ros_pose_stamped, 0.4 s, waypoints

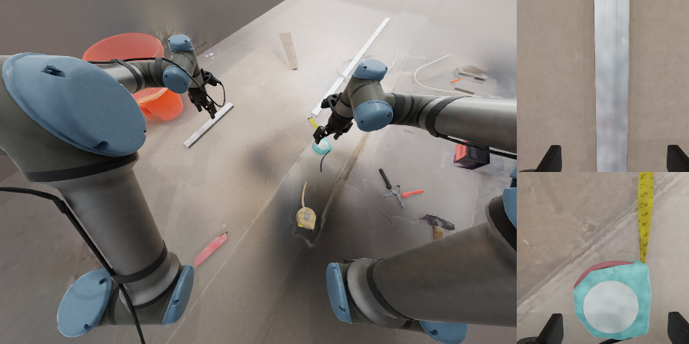R 548 -300 91, 0 0 -100, 28 -96 0, 87. L 725 282 73, 0 0 -100, -56 -83 0, 87. Camera 122 1 650, 43 1 -90, 1 -100 -1
right_pose: {position: {x: 0.5482, y: -0.2996, z: 0.0905}, orientation: {x: 0.990, y: 0.140, z: 0.002, w: 0.002}}
right_gripper: {position: 0.0874}
left_pose: {position: {x: 0.7254, y: 0.2817, z: 0.0733}, orientation: {x: -0.956, y: 0.294, z: 0.001, w: 0.001}}
left_gripper: {position: 0.0874}

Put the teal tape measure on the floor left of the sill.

right_pose: {position: {x: 0.5500, y: -0.2981, z: 0.0458}, orientation: {x: 0.990, y: 0.140, z: 0.001, w: 0.002}}
left_pose: {position: {x: 0.7255, y: 0.2817, z: 0.0735}, orientation: {x: -0.956, y: 0.294, z: 0.001, w: 0.002}}
left_gripper: {position: 0.0871}
